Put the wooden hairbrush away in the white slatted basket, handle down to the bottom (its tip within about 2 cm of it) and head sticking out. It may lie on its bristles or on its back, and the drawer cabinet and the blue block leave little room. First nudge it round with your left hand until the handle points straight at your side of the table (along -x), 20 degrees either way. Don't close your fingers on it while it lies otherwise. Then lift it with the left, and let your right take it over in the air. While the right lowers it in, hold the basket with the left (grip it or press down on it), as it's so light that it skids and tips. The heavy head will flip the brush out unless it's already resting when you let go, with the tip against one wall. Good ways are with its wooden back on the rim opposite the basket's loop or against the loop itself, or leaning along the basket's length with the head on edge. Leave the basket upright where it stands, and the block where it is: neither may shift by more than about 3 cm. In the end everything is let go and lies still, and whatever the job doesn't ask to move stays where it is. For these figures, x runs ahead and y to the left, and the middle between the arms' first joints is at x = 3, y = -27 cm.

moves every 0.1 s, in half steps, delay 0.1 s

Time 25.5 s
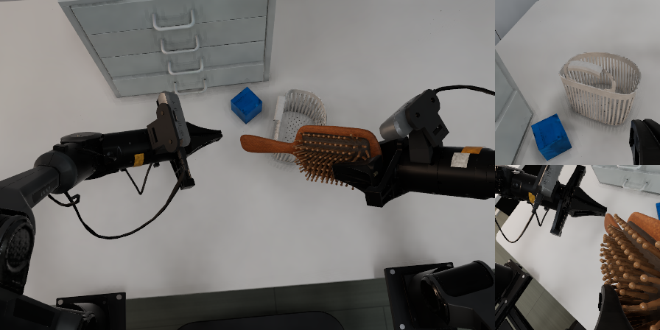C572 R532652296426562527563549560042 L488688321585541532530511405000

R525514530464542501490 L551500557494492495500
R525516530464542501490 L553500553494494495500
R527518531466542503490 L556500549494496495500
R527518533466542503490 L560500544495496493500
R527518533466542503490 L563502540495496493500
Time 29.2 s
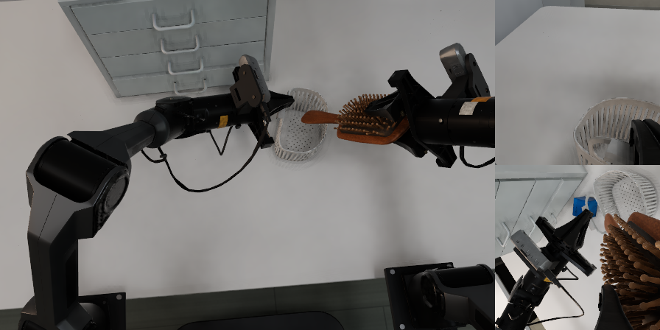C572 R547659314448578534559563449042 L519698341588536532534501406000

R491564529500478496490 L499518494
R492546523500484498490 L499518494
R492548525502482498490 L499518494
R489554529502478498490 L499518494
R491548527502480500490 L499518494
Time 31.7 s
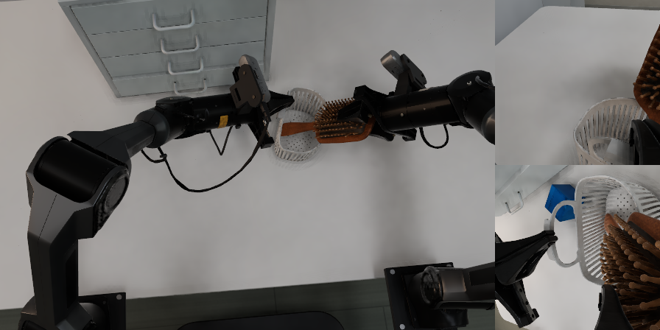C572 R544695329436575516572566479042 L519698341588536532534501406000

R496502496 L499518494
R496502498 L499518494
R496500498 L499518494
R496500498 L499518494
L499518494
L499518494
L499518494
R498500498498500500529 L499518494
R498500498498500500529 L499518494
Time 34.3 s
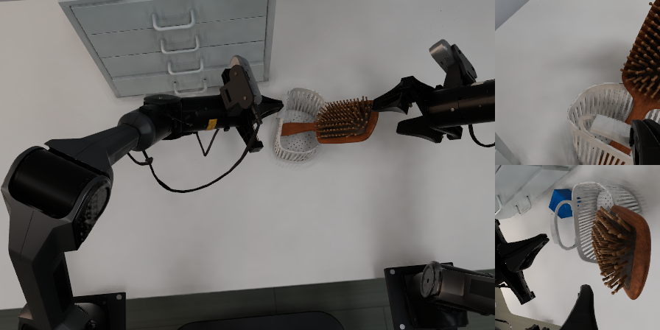C572 R557681325437575519571566476070 L514695337585543530533500406000

R506488501 L484442499507502491500
R506490501 L486442499507502491500
R504494500 L490444499505502490500
L496450500505502488500
L498452500505502488500
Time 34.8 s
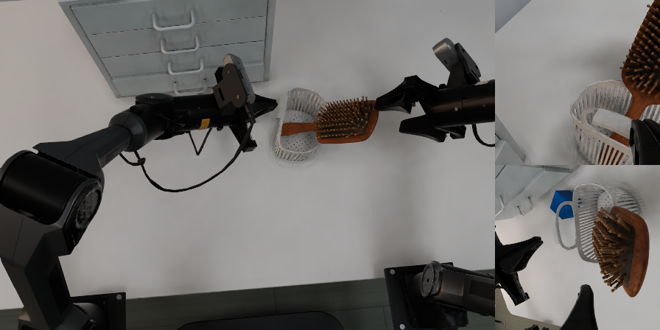C572 R558679325437575520571566477070 L511693337585544530534500406000

L498454500505502490500
L498454502507500491500
L498452502507500491500
L500460502505502490500
L500476502503500494500
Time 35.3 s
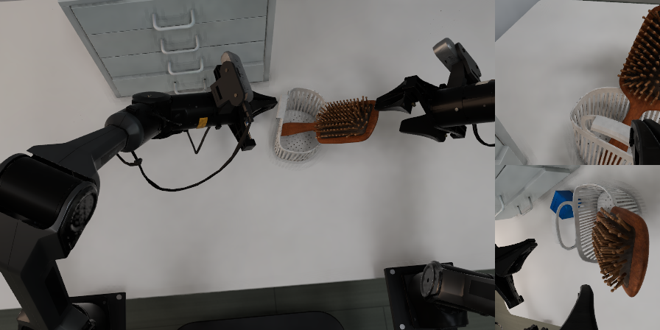C572 R558679325437575520572566477070 L511690336586541530533501406000

L500488502
L502494502
L502498502
hold
hold
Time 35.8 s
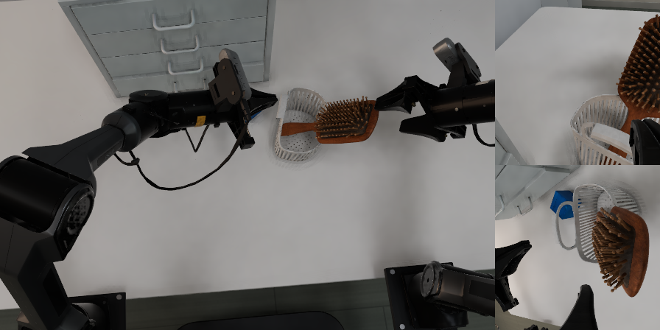C572 R558679325437575520572566477070 L511687336587539530533501406000

hold
hold
hold
hold
hold
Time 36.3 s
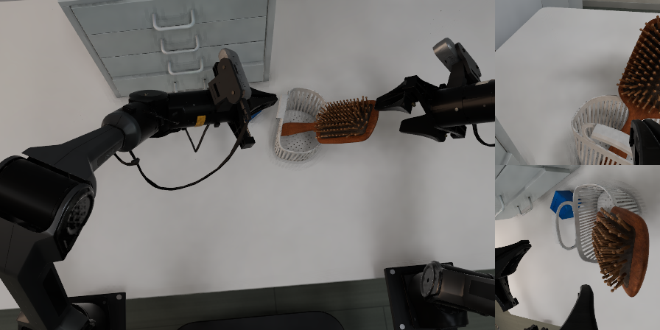C572 R558679325437575520572566477070 L511687337587539531533500406000

hold
hold
hold
hold
hold
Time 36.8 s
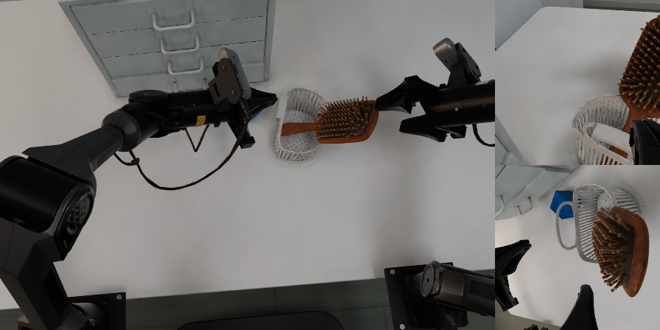C572 R558679325437575520572566477070 L511687337587539531533501406000

done
